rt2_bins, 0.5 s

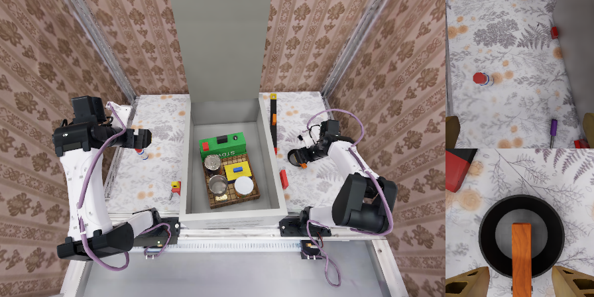R 293 -338 79, 33 12 -94, 35 -94 0, 47. L 258 330 304, 57 -7 -82, -13 -99 0, 92. Camera -108 3 845, 50 3 -87, 0 -100 -3

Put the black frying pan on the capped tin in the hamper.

0 134 129 108 128 124 125 129 128 128 128 128 128 128 1
